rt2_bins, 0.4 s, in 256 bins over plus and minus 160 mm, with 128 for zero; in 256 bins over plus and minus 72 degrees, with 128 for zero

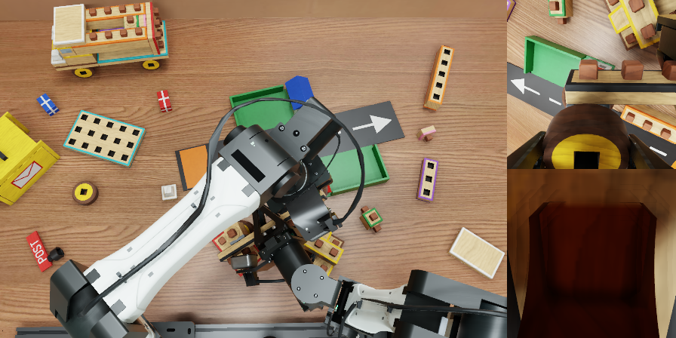R 225 20 138, 87 48 -11, -10 38 92, 27. L 244 -52 222, 14 -35 -93, -42 82 -38, 51. Camera 31 40 899, 34 -1 -94, -2 -100 0

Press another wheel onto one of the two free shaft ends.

0 128 128 126 126 127 129 255 128 128 128 128 128 128 227
